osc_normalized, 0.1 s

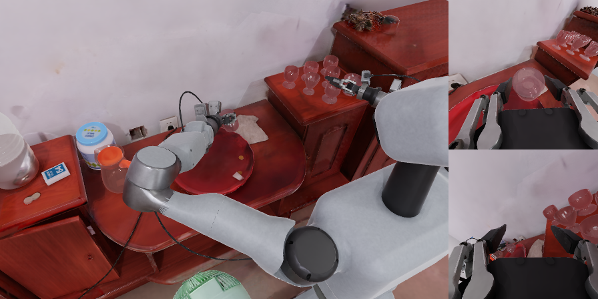R 580 -325 306, 88 47 -6, 31 -67 -67, 91. L 678 61 191, 60 -63 -49, -58 -77 27, 66. Camera -151 453 1053, 59 -27 -76, -42 -91 0

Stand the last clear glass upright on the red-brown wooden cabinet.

[0.016, 0.094, 0.043, 0.170, -0.046, 0.035, -0.86, -0.016, -0.076, 0.088, -0.179, 0.008, 0.006, 0.02]
